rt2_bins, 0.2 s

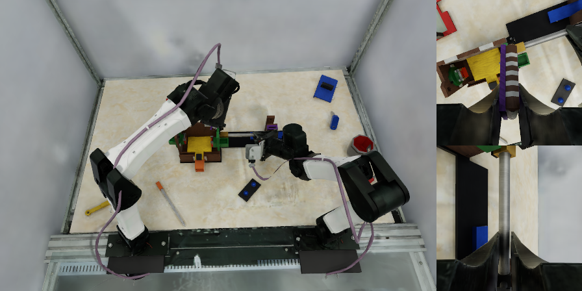R 345 -102 107, 56 75 -35, 55 -2 83, 13. L 319 29 257, 61 -16 -78, -34 -94 -7, 16. Camera -194 7 963, 51 2 -86, -2 -100 -4

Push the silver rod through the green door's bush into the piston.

0 128 128 128 128 128 128 255 105 131 122 124 99 137 255
